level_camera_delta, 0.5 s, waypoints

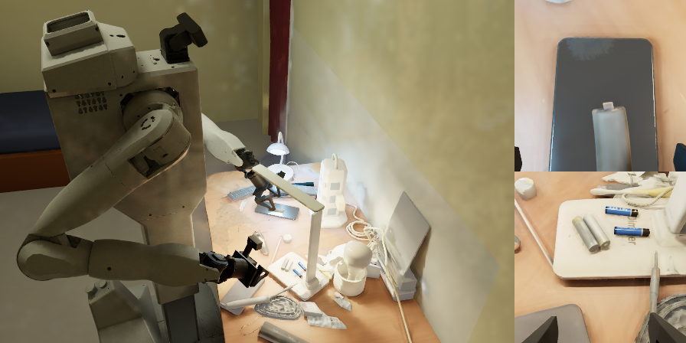R 8 1027 964, 62 58 53, 64 0 -77, 54. L 73 1095 1390, 58 79 -18, -30 1 -95, 89. Camera 1141, 0 56 83, 100 0 0

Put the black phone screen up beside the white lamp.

R500500500500500500501 L502531500501501502501
